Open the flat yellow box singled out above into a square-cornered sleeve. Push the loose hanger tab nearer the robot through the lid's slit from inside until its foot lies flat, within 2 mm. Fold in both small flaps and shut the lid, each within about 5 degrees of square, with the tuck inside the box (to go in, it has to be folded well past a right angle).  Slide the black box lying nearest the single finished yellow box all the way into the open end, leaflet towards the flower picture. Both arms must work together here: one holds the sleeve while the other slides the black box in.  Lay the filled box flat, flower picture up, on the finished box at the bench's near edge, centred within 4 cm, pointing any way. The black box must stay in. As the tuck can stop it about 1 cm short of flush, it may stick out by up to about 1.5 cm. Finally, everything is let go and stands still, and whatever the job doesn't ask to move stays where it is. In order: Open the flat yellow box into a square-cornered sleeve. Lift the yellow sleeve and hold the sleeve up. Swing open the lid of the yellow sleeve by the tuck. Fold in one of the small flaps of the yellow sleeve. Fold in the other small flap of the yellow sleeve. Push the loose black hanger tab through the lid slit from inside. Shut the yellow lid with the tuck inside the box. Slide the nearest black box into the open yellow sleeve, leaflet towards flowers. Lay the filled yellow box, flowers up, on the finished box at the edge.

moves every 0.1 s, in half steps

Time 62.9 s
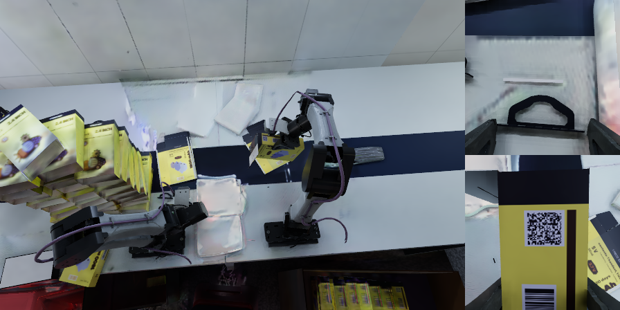C563 R538697363443582500501501600044 L452741317495584554600501508067

hold
L500498500500500498488
L500498500500500500488
L498500500500500502493
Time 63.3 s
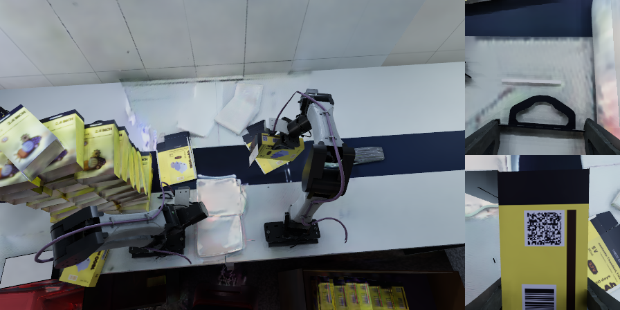C563 R538697363443582500501501600044 L453741317496584554600500508061

L496502499500500502495
L496500499500500502495
L498500500500500500495
L496500499500500502505
L496502499
L495472503
L496442509
L498444510
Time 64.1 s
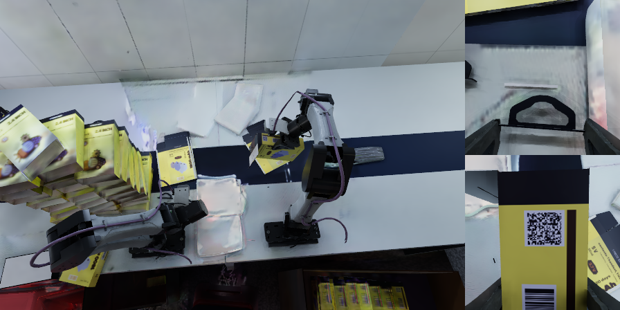C563 R538697363443582500501501600044 L454736318498583555600497509061

L501444516497516514500
L499452516492532529500
L505440524493542535500
L514432530493550535500
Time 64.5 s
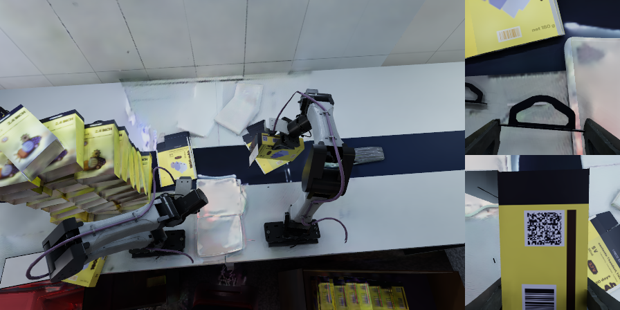C563 R538697363443582500501501600044 L456725323497583556600505498061

L520442531493554531500
L524456532492558529500
R492496498499506496490 L538472535494562521500
R484494499498512491490 L551480539495564513500
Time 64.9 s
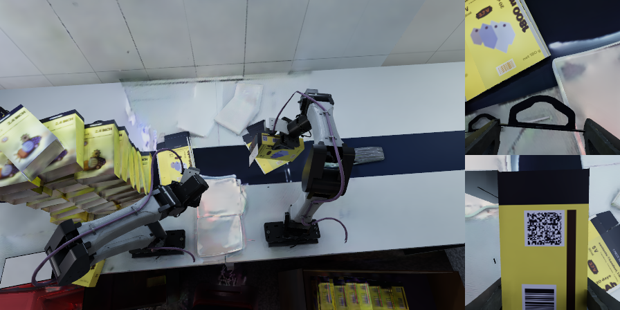C563 R537697364443582500502502600044 L458719329498585553595518475061

R476492497499516487490 L566486547502566502500
R474488497499518485490 L578484555507566495500
R477486495499520484490 L585480561515566489500
R480488496499522484490 L588476566521564486500
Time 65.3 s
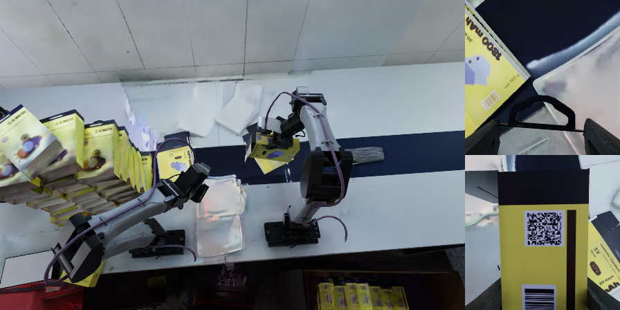C563 R532696363448586502508503600044 L465721335510586551584520450061

R480492496500524482490 L586472567526562483500
R480492498500524482490 L582470568530562482500
R490494500501518486490 L576468565534560483500
R499496504502514490490 L571468562538558484500
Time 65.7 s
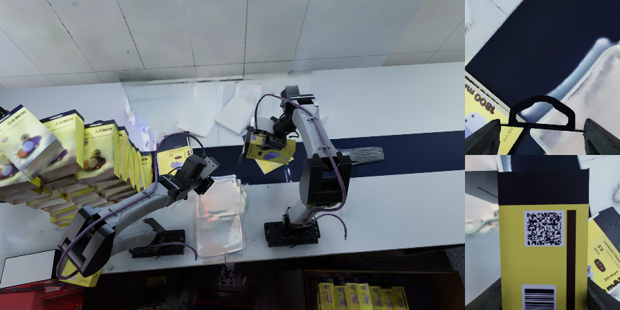C563 R528695362455589503516505599044 L473719344527579555570523433061

R505496505503510495490 L564470554540556486500
R505496503505506497490 L558470553541556488500
R504494503507504497490 L553466550543554489500
R504494503507502497490 L551462550548552488500
